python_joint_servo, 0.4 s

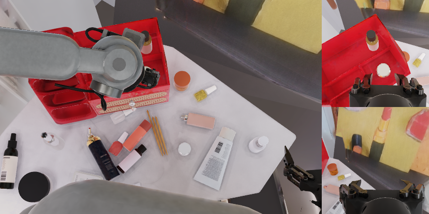R joints 43 -61 -105 139 42 -19 -16, 303 -336 240, 80 20 -56, 26 -97 2, 89. L joints -35 -52 82 -117 -150 14 -67, 420 71 217, 33 -6 -94, -17 -99 0, 54. Camera 108 -32 1107, 26 5 -97, 18 -98 0
right.servo_j([0.759, -1.068, -1.837, 2.423, 0.726, -0.340, -0.279])
right.gripper.move(0.089)
left.servo_j([-0.611, -0.903, 1.434, -2.046, -2.612, 0.253, -1.175])
left.gripper.move(0.054)

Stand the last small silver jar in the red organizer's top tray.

left.servo_j([-0.601, -0.889, 1.396, -2.070, -2.615, 0.260, -1.204])
left.gripper.move(0.055)
